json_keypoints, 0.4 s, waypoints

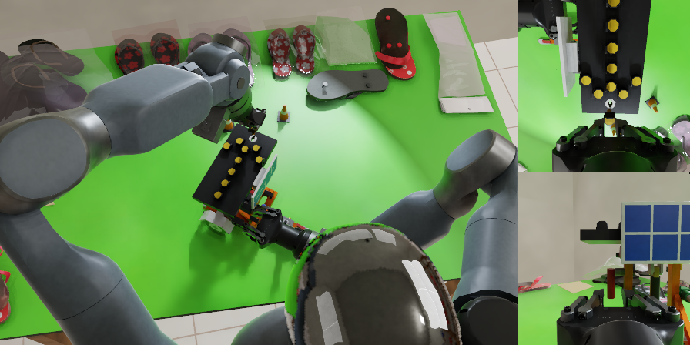R 407 90 133, 61 79 0, 79 -61 0, 25. L 525 11 268, 23 -23 -95, 61 79 -5, 16. Camera -38 104 1206, 43 -8 -90, -18 -98 0
{"right": {"points": [333.3, -4.9, 133.2, 389.0, 103.7, 133.3, 424.4, 76.3, 133.2]}, "left": {"points": [497.4, 39.2, 381.7, 535.6, 25.6, 267.3, 513.6, -3.0, 269.1]}}

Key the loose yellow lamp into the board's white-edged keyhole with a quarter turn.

{"right": {"points": [333.4, -5.0, 132.9, 388.9, 103.8, 133.1, 424.7, 76.2, 132.9]}, "left": {"points": [497.4, 40.5, 372.8, 530.7, 20.8, 258.8, 518.6, 4.9, 259.8]}}
